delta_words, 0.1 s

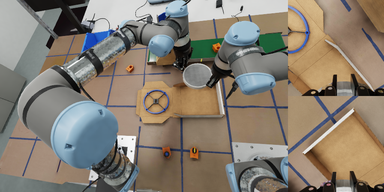R 183 659 346, -7 100 7, -67 0 -74, 24. L 64 657 455, 7 99 -7, 67 1 74, 25. Camera 859, -20 89 42, 98 22 0

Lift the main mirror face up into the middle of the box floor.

R right 1 down 15 near 9 tipaway 1 cw 1 tipleft 1 L right 8 down 18 near 11 cw 1 close 1
